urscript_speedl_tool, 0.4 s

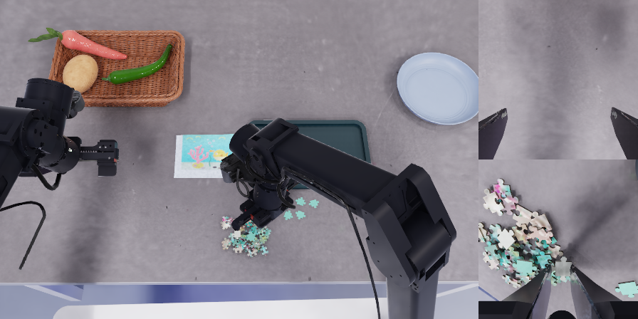R 60 826 237, -6 96 -28, 74 24 63, 16. L -275 709 308, 0 97 24, 100 0 2, 87. Camera 848, 1 91 41, 100 -1 0

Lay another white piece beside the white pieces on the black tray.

speedl(in_tool([0.047, 0.060, -0.050, -0.12, 0.05, -0.13]), a=5) # right
rq_move(211) # right
speedl(in_tool([0.000, 0.000, 0.000, 0.00, 0.00, 0.00]), a=5) # left
rq_move(0) # left
